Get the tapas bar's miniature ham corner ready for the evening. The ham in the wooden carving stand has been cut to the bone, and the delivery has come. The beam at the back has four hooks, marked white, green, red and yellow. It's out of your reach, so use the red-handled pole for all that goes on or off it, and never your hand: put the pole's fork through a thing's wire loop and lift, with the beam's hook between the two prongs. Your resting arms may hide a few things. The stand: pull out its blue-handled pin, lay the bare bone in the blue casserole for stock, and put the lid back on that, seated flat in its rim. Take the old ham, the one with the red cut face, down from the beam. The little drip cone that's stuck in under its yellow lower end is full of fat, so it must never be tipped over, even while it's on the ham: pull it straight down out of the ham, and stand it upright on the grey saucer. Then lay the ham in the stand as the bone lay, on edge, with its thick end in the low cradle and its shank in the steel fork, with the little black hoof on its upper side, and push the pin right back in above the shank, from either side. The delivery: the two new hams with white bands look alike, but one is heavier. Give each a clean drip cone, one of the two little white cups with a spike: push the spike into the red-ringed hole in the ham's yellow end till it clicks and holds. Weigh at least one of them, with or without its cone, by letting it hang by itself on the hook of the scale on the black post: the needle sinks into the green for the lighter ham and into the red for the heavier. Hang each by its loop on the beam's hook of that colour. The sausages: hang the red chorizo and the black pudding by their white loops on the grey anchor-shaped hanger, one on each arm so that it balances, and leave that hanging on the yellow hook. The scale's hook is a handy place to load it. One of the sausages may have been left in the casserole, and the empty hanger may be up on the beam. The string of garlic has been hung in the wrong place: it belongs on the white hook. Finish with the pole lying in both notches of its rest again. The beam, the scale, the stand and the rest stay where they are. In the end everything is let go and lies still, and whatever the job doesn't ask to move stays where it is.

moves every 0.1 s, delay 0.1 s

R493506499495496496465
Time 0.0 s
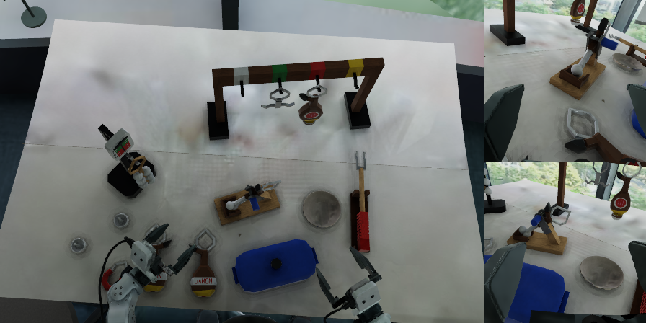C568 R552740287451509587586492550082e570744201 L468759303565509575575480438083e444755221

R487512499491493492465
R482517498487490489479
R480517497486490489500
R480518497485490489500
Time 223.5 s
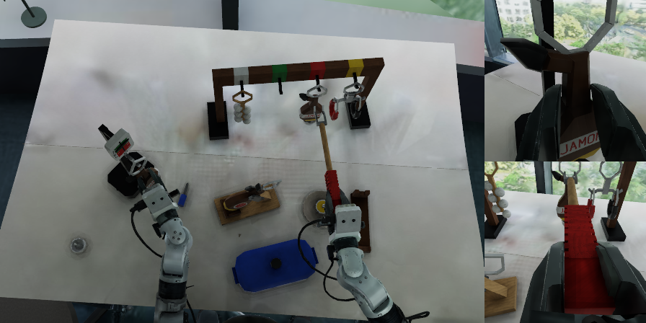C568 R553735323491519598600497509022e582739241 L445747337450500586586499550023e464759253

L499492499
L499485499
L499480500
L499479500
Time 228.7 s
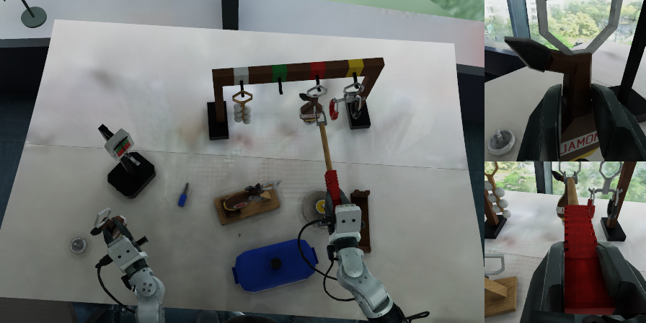C568 R553735323491519598600497509022e582739241 L426750308442501581581501558022e458763226

hold
hold
hold
L490499497
L479498494
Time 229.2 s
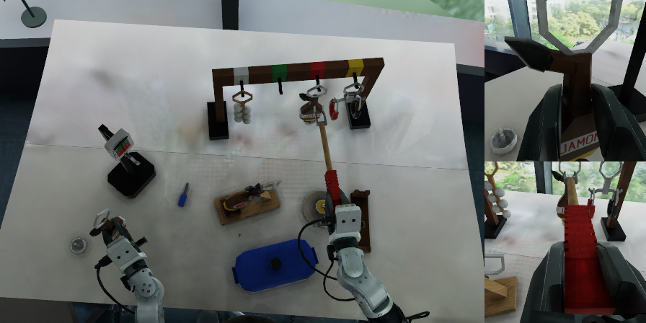C568 R553735323491519598600497509022e582739241 L426751307442502581581501558022e458762225

L468497491
L462497490
L464497490
L466498490
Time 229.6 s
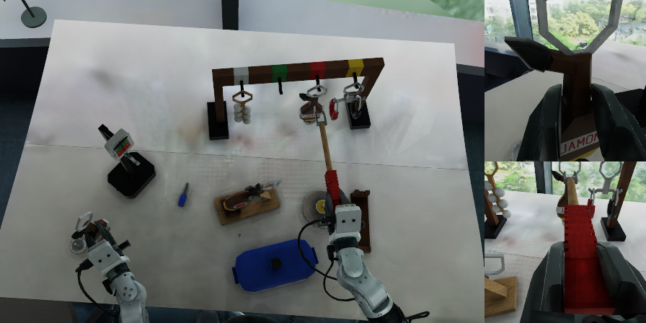C568 R553735323491519598600497509022e582739241 L415750305442501581581502558022e453761224

L469498490
L471498491
L476498492499499500490
L481500493
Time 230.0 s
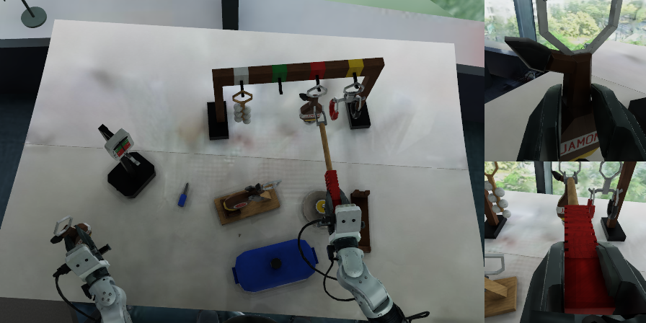C568 R553735323491519598600497509022e582739241 L405749303442502581581502558022e450759223

L484502494
L486504495
L489502496
L493503497
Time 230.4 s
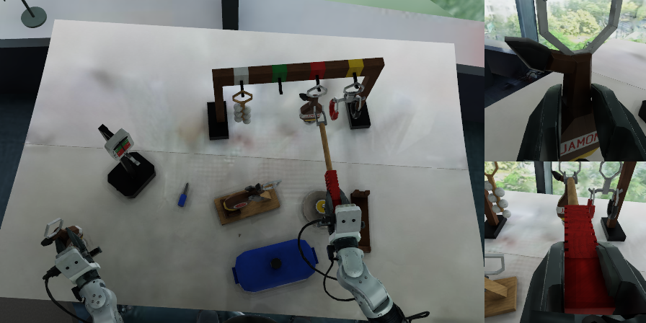C568 R553735323491519598600497509022e582739241 L401750302442503581581502558022e448758223

L496505498
L497507498
L498509499
L499507499
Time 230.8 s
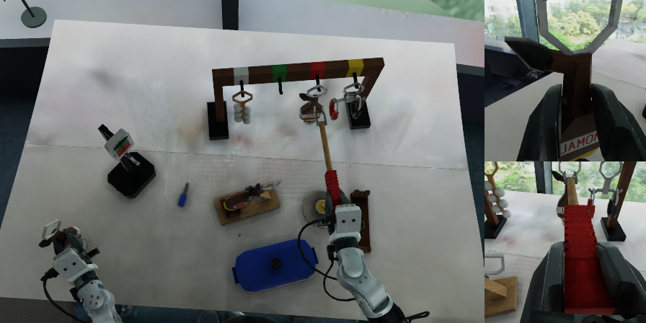C568 R553735323491519598600497509022e582739241 L400752301442502581581501558022e448758223

L499504499
hold
L500502499
hold
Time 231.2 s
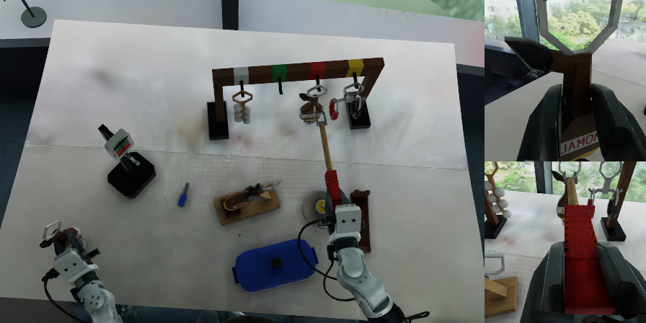C568 R553735323491519598600497509022e582739241 L399753301442502581581501558022e449758223

hold
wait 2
L500502500
L500504500
L500506499
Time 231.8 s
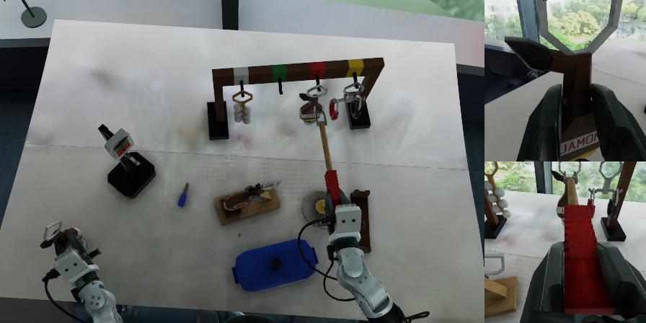C568 R553735323491519598600497509022e582739241 L400753301441502581581502559022e449758223

L500506500500501500490
L500506500
L500506500
L500507500
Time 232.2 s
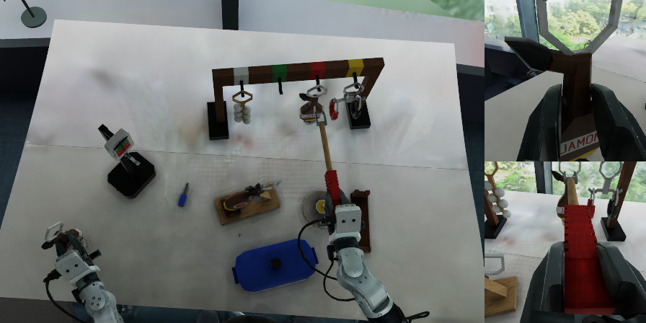C568 R553735323491519598600497509022e582739241 L400755301442502581581501558022e450759222

L500507500
L500508500
L500508501
L500507501
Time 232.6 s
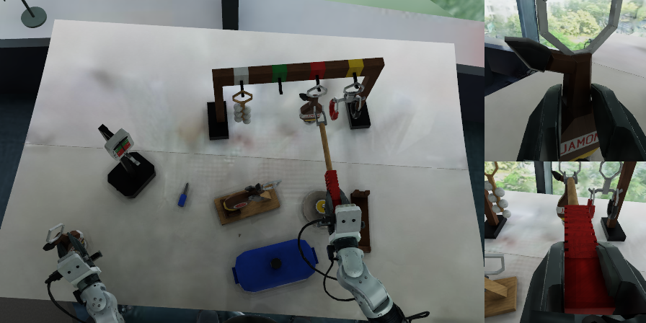C568 R553735323491519598600497509022e582739241 L399758301442502581581502558022e450759222

L501508501
L501510501
L501509502
L501508502
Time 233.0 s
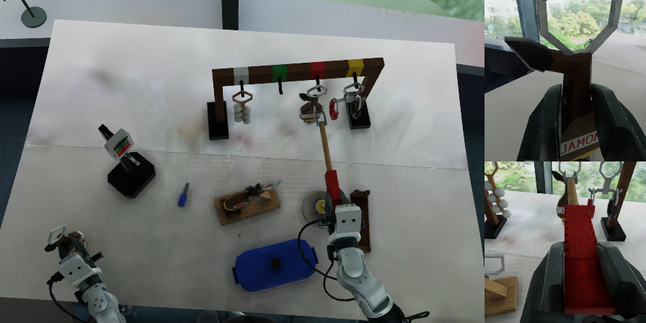C568 R553735323491519598600497509022e582739241 L399760301442501581581502558022e451759223

L501511501
L501512501
L501511501497500498490
L501511501497500497490
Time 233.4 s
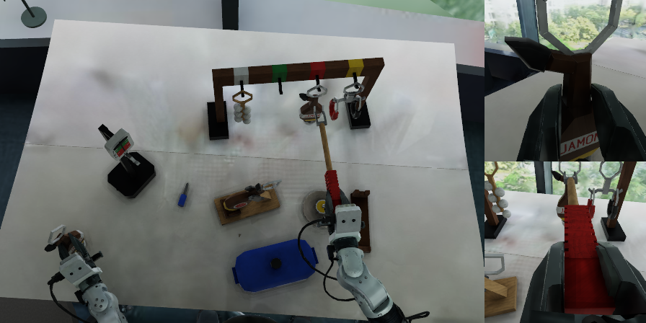C568 R553735323491519598600497509022e582739241 L399760301442498581581502558022e452760223

L502511501497500497490
L502511501497501497490
L502511501497501497490
L501511500497500497490
L501509500497500497490
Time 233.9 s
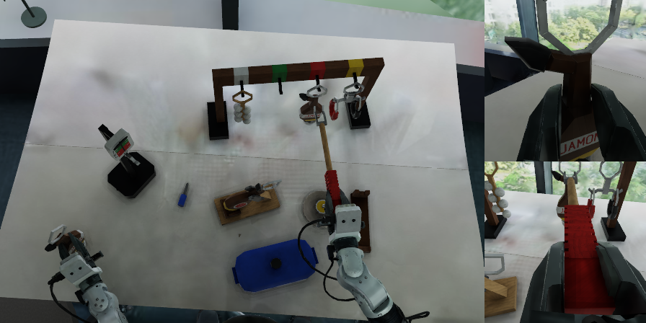C568 R553735323491519598600497509022e582739241 L399760301442498581581502558022e452760223

L500500500500500500490
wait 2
L500502500
R496500494500492500490 L501495500498500498490
R492500489500484500490 L501488500497500497490
R490498485500479499490 L502477500498501497490
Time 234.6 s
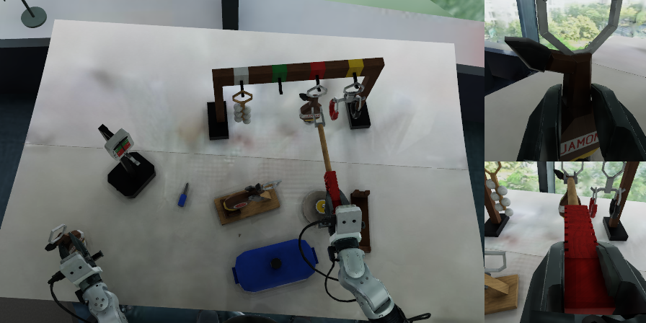C568 R553736322487520597599497514022e582738239 L400760301442501581581503558022e451760223

R488494484501477500490 L502466499
R490494484501477500490 L511467498503509502490
R491495484501477500490 L520475497504517503490
R492495484502478500490 L526483497504521502490
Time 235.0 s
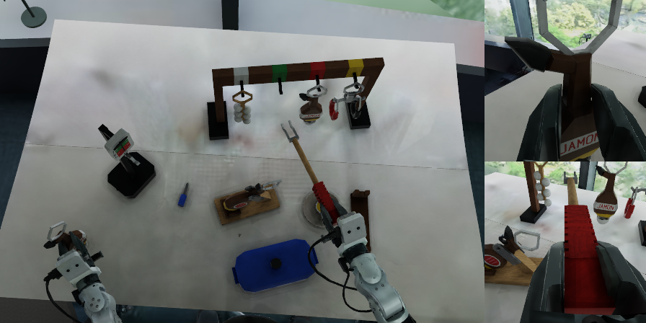C568 R548735316460521589591499542022e586734233 L402755300448507585585502552022e449758220

R492496484502478500490 L527481498505522502490
R492497483501478500490 L527479498506523502490
R493498483501478499490 L527480498506523503490
R493499483500478499490 L527481497506522503490
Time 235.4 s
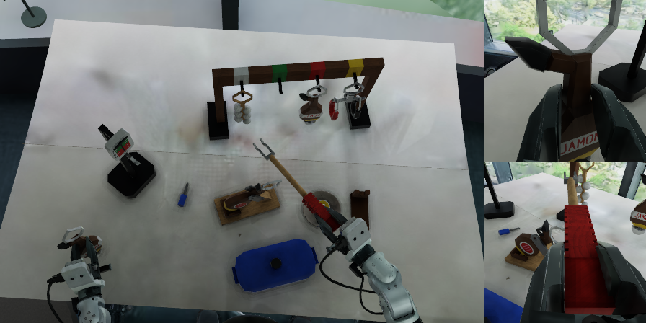C568 R544734310436519574576499565022e587732231 L412755299473508596596500527022e447755213

R493499483500477499490 L526483496505522503490
R492500482500477499490 L525484496504522502490
R493502482499477499490 L524485495504522502490
R493503482499478499490 L525486495505522501490
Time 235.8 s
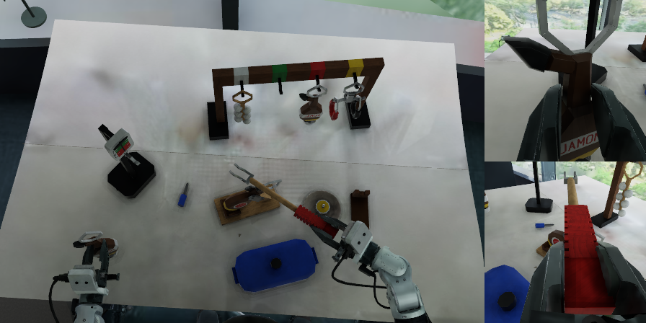C568 R540733304417518553554497584022e587730234 L423753298501507600600500499022e446752210

R494503482499478499490 L524487494505521501490
R494503481498477499490 L524487494504521502490
R493503482498477500490 L525489494503522502490
R493504482497477500490 L526490495503522501490
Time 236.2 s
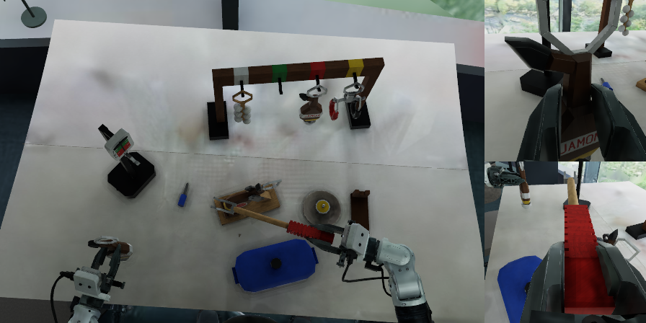C568 R537732297406519528527496596022e587730239 L433751296528505596596499472022e443750210

R493505481497478500490 L526490494503522501490
R494504482498479499490 L526490494504522501490
R495503484498481499490 L526489495504522501490
R497503490498488499490 L525490495504522500490
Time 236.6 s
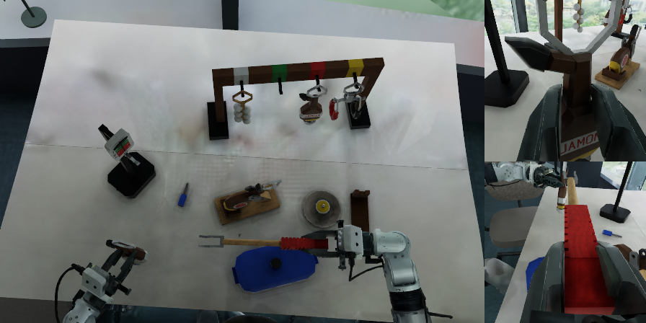C568 R534732291402519501500495600022e585730245 L443751293553505584585499447022e440748212

R500504495497495500490 L525491495504522500490
R501503498 L525491494504522500490
Re503492499 L525491494503522501490
Re504491499 L525492494503522501490
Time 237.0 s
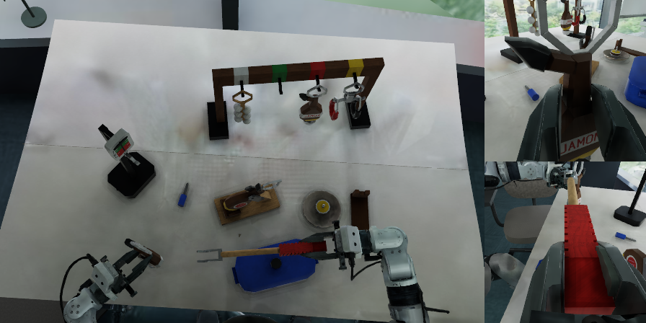C568 R533732289402520493492496600022e584730247 L453750291575504566566498425022e438747217

L525492494503522500490
L525493494503522500490
L524493494503521500490
L515494496503514500490e491491512
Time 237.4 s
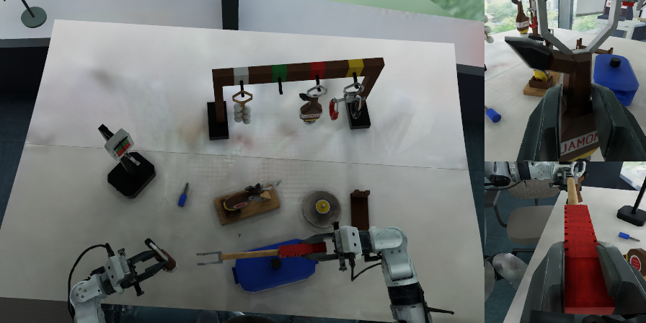C568 R533733289402519492491498600022e584728246 L463749289590503543543499410022e436747223

L513494497503512500490e491490510
L512492497503512499490
Re503491500 L513492498503512499490
Re503491500 L509493499503509500490
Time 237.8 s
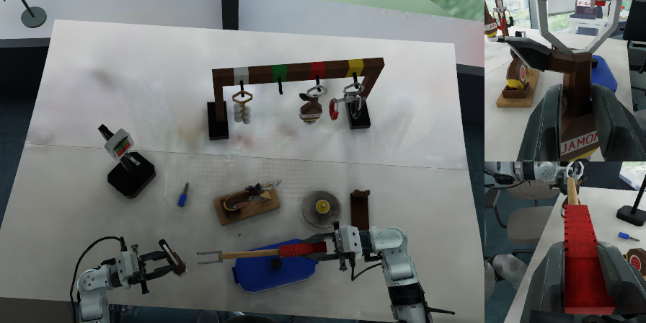C568 R533732289402519492492498600022e585728246 L469749287596503527527498404022e434745227

L507494499503507500490
L506494499503506500490e494491507
L506493500504506500490e493489508
L506492501504506499490
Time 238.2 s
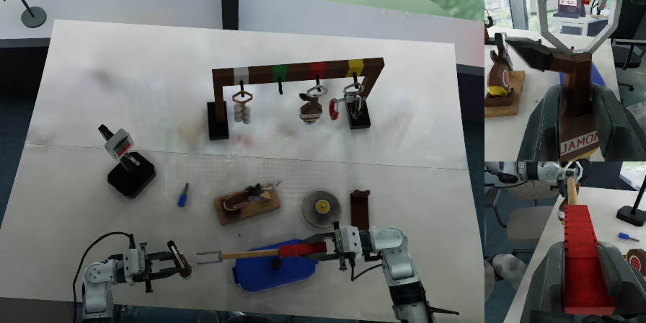C568 R533732289402519492491498600022e585726246 L472749285599504516516497401022e433744231

L506492501504506498490
L503493501504504499490
L500493502504501500490
Re501494500 L498493503504500500490e496493502
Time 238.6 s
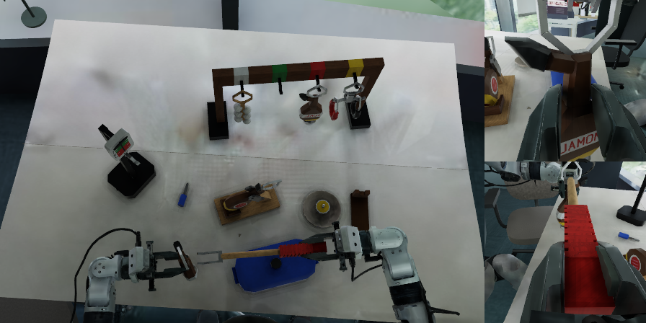C568 R533733289402519492491498600022e585726246 L475749285600502510510497401022e432743233

Re501494500 L498492503504499500490e496493502
L498492503504499499490
L498491503505499499490
L498493502504499499490
